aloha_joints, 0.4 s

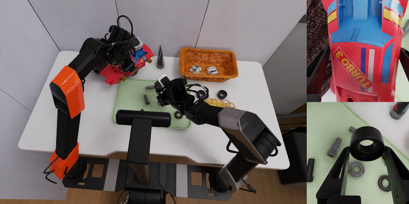R joints 46 98 -55 -12 -12 -6, 332 -40 140, 72 46 -51, 63 -76 19, 44. L joints -30 120 -129 57 6 26, 435 108 190, 57 -23 -79, -69 -65 -32, 90. Camera -109 -34 799, 49 3 -87, 8 -100 1
[-0.527, 2.102, -2.260, 0.999, 0.105, 0.449, 0.97, 0.810, 1.712, -0.964, -0.217, -0.213, -0.113, 0.47]

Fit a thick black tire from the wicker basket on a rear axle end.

[-0.527, 2.102, -2.260, 0.999, 0.105, 0.449, 0.53, 0.922, 1.825, -0.872, -0.593, -0.301, -0.117, 0.32]
